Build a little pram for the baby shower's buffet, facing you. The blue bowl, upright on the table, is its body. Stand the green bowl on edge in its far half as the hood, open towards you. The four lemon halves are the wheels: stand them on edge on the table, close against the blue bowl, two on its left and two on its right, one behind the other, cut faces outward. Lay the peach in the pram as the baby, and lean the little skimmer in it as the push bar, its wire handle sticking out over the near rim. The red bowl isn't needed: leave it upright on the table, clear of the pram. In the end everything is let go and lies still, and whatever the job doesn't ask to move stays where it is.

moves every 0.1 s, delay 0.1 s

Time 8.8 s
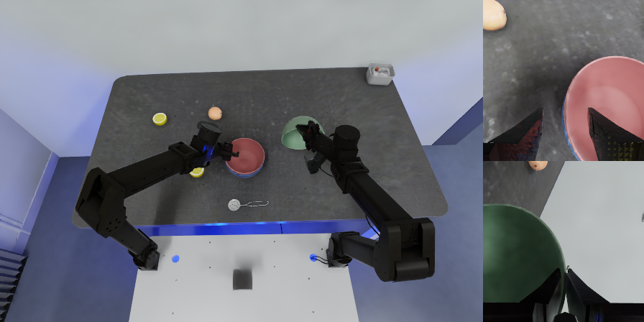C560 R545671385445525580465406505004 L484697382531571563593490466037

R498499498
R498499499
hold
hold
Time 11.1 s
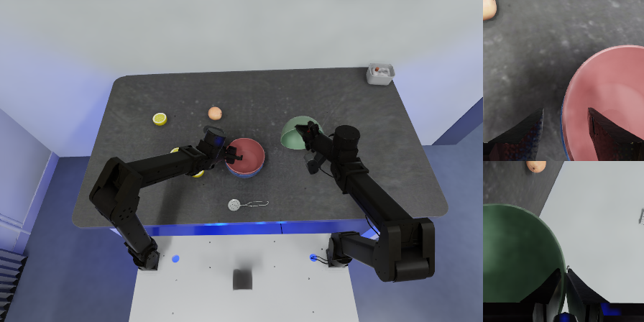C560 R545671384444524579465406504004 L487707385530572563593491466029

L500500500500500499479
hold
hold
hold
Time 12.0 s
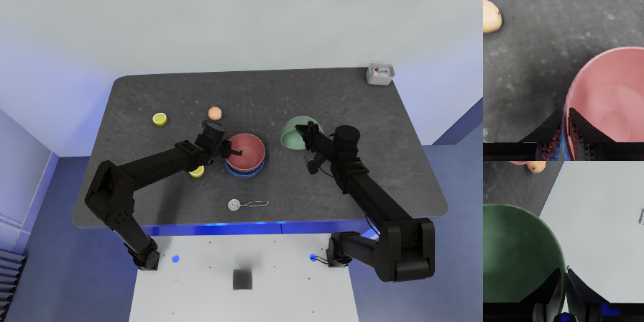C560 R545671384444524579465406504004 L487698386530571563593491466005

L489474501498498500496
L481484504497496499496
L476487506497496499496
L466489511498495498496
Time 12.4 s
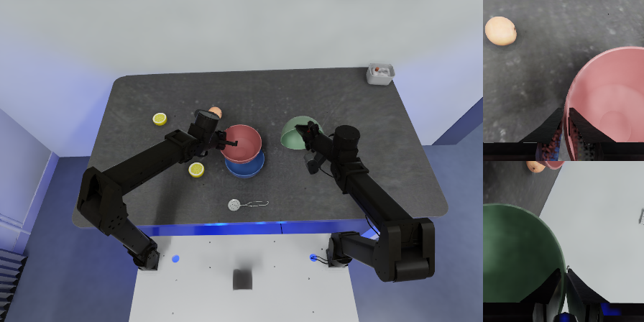C560 R545671384444524579465406504004 L481689388529572563595490469005

L458491514498494498496
L448496518499493498496
L442500520499493499496
L442504520499493499496
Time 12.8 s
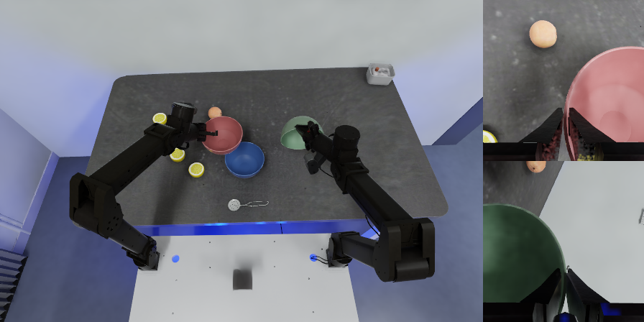C560 R545671384444524579465406504004 L463686394524573565597487479005

L443507520499493499496
L443509521499494499496
L443509522500494499496
L443507523501494500496
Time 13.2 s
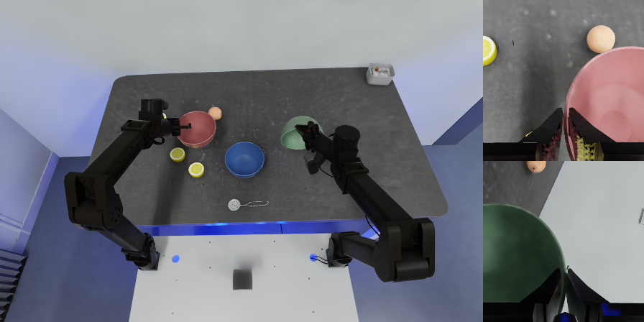C560 R545671384444524579465406504004 L438690401517574565599485491005

L444506523501494500496
L443507523501494499496
L443507523501494499496
L443508523501494499496
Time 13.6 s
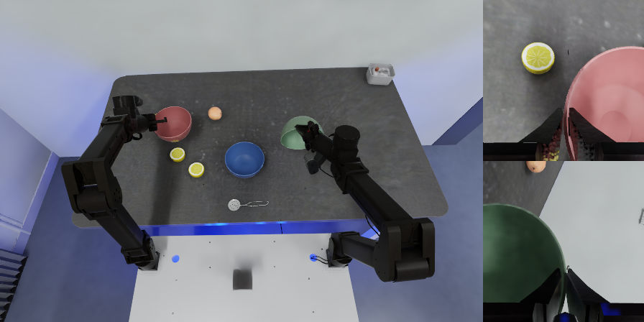C560 R545671384444524579465406504004 L414694410509574566599485503005

L444508523500494500496
L444509523500494500496
L443509522500493499496
L444511521499493499496
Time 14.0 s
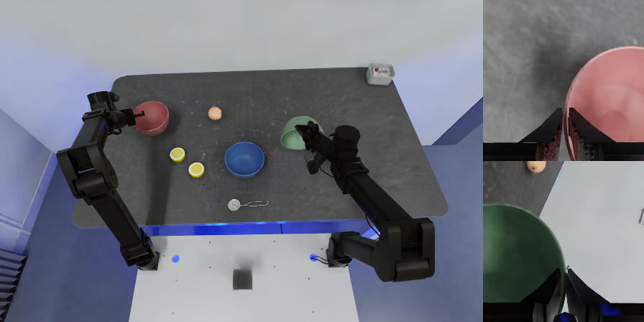C560 R545671384444524579465406504004 L391698418502574567598486513005

L444512520499493499496
L446513519499493499496
L448513519499494498496
L456514516499494498496
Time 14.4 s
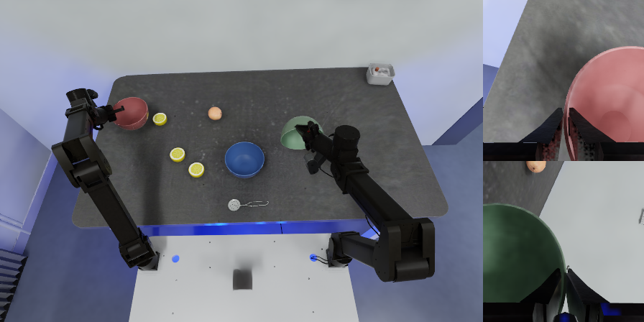C560 R545671384444524579465406504004 L367702426494574567596486524005

L464516513499495498496
L481521507498497499496
L494525503
L500520503
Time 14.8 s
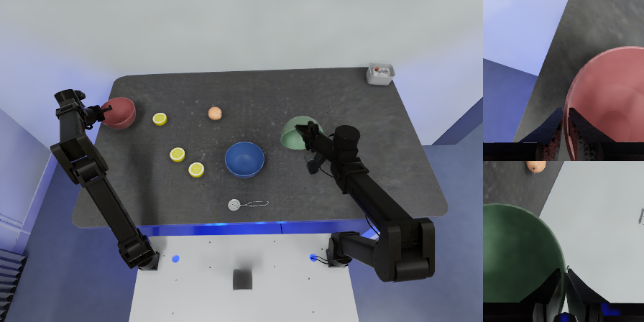C560 R545671384444524579465406504004 L354708430490575565594486530005

L501515503
L502508502
L501504502
L501502502
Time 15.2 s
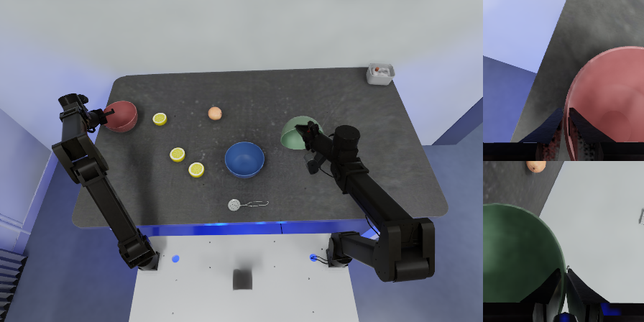C560 R545671384444524579465406504004 L354713430490575565594486531005

L502502501
L502502501
L502501501
L501501501
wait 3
L501500500500499499540
L501500499500499499540
L501493493500500500540
L502485486500500500540
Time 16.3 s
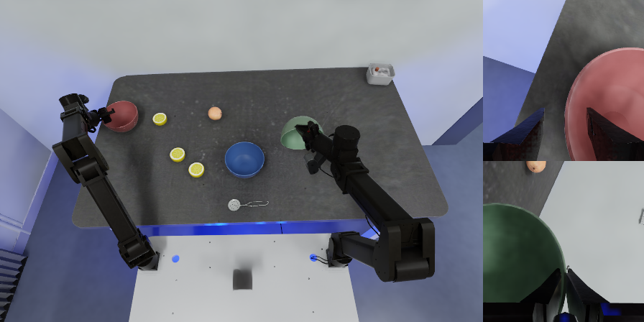C560 R545671384444524579465406504004 L354713430491575565594485531041

L508475483501502501532
L514471481501503502516
L531475485500505503500
L544478490500507504500
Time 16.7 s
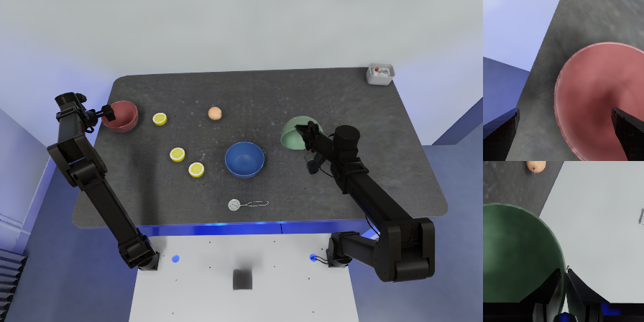C560 R545671384444524579465406504004 L359705424491575566594485529079

L560486498500509505500
L565492501501509505500
L566499503501508504500
L565502505502507503500
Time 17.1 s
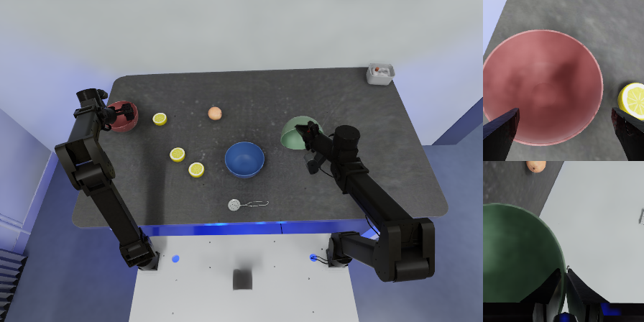C560 R545671384444524579465406504004 L382700424497574567598489517079

L564503506502506503500
L564503506502506503500
L564503507502507503500
L563504507503507503500
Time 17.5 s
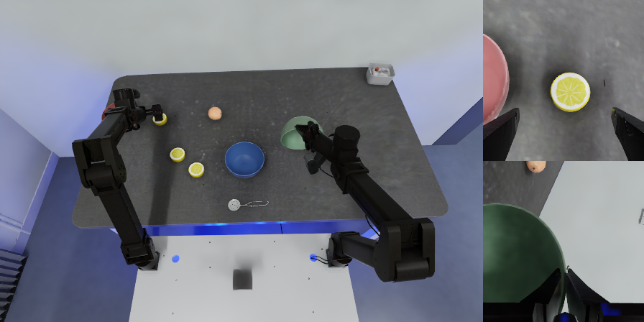C560 R545671384444524579465406504004 L410703427503573568600492505079

L562506507503506503500
L562508508502506502500
L563510508501506502500
L563508508502506503500
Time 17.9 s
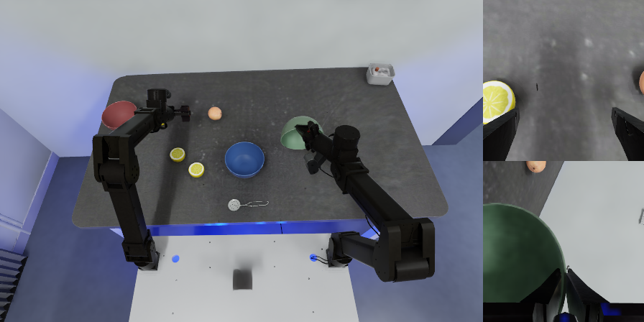C560 R545671384444524579465406504004 L436705430509571569600494493079

L559506508502506503500
L555506508502506503500
L542506507501504502500
L533506505501503502500
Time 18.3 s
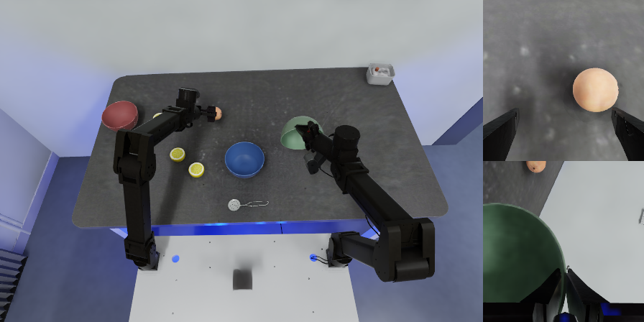C560 R545671384444524579465406504004 L460708434515570570598497482079

L520504503
L512503502500500502500
L503502501
L498502500
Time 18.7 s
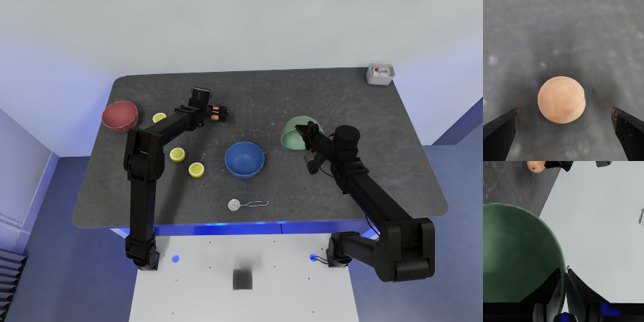C560 R545671384444524579465406504004 L470709435517569570598498479079

L496502499
L496502499
L497501499
L498501499
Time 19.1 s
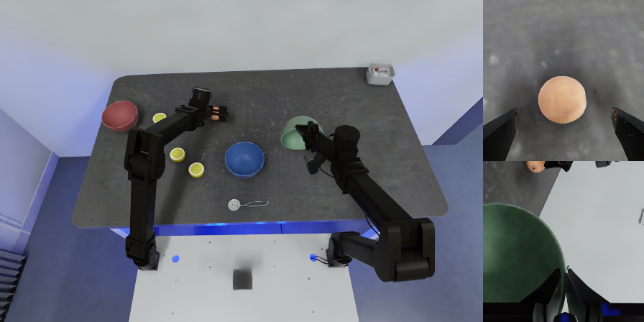C560 R545671384444524579465406504004 L469709435516570570598498479079

hold
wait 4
L501506505
L502512511
L502517514
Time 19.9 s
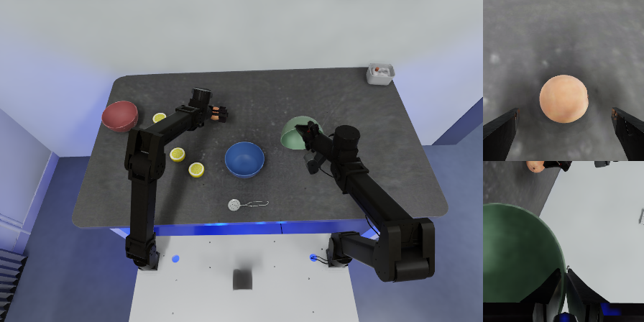C560 R545671384444524579465406504004 L469711436515570570598499480079

L502516513500501501500
L503512512
L503507508
L503506506
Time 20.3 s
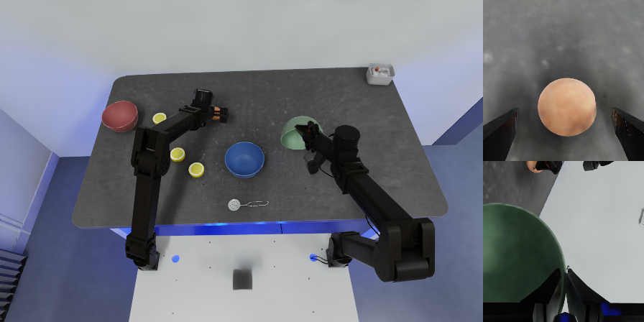C560 R545671384444524579465406504004 L469717440514571569598499480079

L503505506
L503506507
L503507506
L503506506
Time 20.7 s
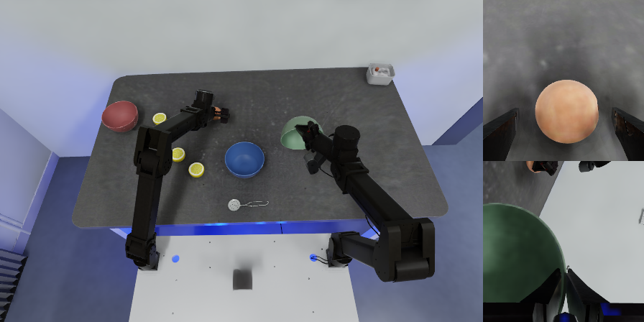C560 R545671384444524579465406504004 L470720442514571569598500480079

L503506506
L502504505
L502502503
L502500502
